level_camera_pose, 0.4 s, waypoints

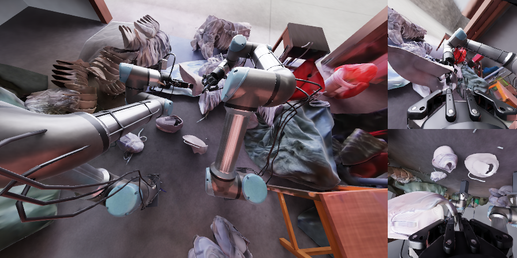R 72 572 473, -67 16 -73, 74 18 -64, 13. L -5 503 444, 88 44 19, 44 -59 -67, 27. Camera 953, 3 93 36, 100 -3 0
R518643368433516427574518436013 L499626361588544519544441433027

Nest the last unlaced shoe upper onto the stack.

R519644369433516428574518435000 L473597356578546541562443447027
